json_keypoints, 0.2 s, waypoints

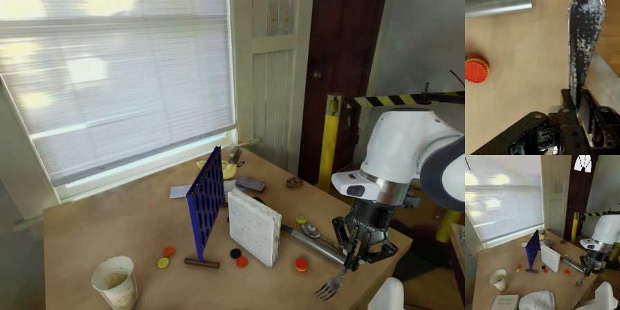R 374 86 102, 11 24 -96, -91 41 0, 12. Camera 425 524 587, 41 -78 -47, -90 -44 -6
{"arm": {"points": [361.4, 56.8, 217.8, 388.9, 79.1, 102.0, 359.6, 92.4, 102.1]}}

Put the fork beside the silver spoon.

{"arm": {"points": [360.7, 55.8, 217.5, 383.2, 80.3, 101.8, 364.8, 89.2, 101.9]}}
